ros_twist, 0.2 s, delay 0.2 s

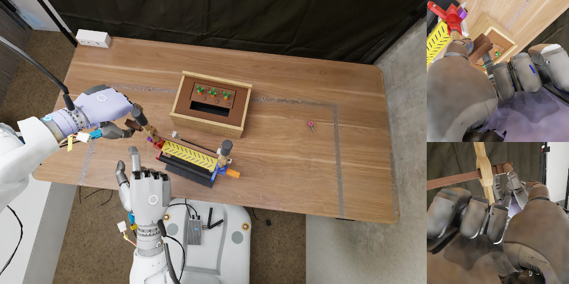R 424 172 356, 73 53 -44, -69 57 -45, 32, tips -64 -139 231, -60 -181 231, -30 -142 132, -10 -145 128, 10 -152 121. L 521 186 314, 0 0 -100, 97 -24 0, 15, tips -52 160 212, -52 186 215, -24 158 120, -4 160 116, 15 166 107. Camera 337 -46 882, 26 2 -96, 8 -100 0

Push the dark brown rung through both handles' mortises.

right_twist: {linear: {x: 0.000, y: 0.000, z: 0.000}, angular: {x: 0.00, y: 0.00, z: 0.00}}
right_gripper: {position: 0.035}
right_thumb: {thumb_x: 0.000, thumb_y: 0.000, thumb_z: 0.000}
right_index: {index_x: 0.000, index_y: 0.000, index_z: 0.000}
right_middle: {middle_x: 0.000, middle_y: 0.000, middle_z: 0.000}
right_ring: {ring_x: 0.000, ring_y: 0.000, ring_z: 0.000}
right_little: {little_x: 0.000, little_y: 0.000, little_z: 0.000}
left_twist: {linear: {x: -0.005, y: -0.016, z: -0.003}, angular: {x: 0.00, y: 0.00, z: 0.00}}
left_gripper: {position: 0.000}
left_thumb: {thumb_x: 0.000, thumb_y: 0.000, thumb_z: 0.000}
left_index: {index_x: 0.000, index_y: 0.000, index_z: 0.000}
left_middle: {middle_x: 0.000, middle_y: 0.000, middle_z: 0.000}
left_ring: {ring_x: 0.000, ring_y: 0.000, ring_z: 0.000}
left_little: {little_x: 0.000, little_y: 0.000, little_z: 0.000}
